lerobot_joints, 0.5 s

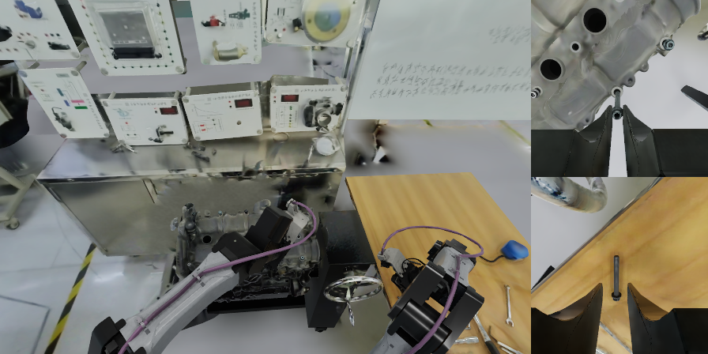R joints -51 114 81 -61 -17 -99, 236 -475 41, 18 24 -95, 74 -67 -3, 23. L joints -46 95 88 -43 -6 5, 310 -77 215, 52 -39 -76, -71 -70 -13, 9. Camera -50 -34 888, 70 -4 -72, -7 -100 -1
{"right_j1.pos": -50.7, "right_j2.pos": 114.0, "right_j3.pos": 81.1, "right_j4.pos": -61.0, "right_j5.pos": -17.0, "right_j6.pos": -98.8, "right_grip.pos": 27, "left_j1.pos": -45.8, "left_j2.pos": 94.8, "left_j3.pos": 87.6, "left_j4.pos": -42.6, "left_j5.pos": -5.8, "left_j6.pos": 4.7, "left_grip.pos": 11}

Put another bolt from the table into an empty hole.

{"right_j1.pos": -50.3, "right_j2.pos": 114.3, "right_j3.pos": 80.5, "right_j4.pos": -60.1, "right_j5.pos": -17.1, "right_j6.pos": -98.3, "right_grip.pos": 28, "left_j1.pos": -45.5, "left_j2.pos": 95.2, "left_j3.pos": 87.6, "left_j4.pos": -42.5, "left_j5.pos": -5.8, "left_j6.pos": 4.9, "left_grip.pos": 0}
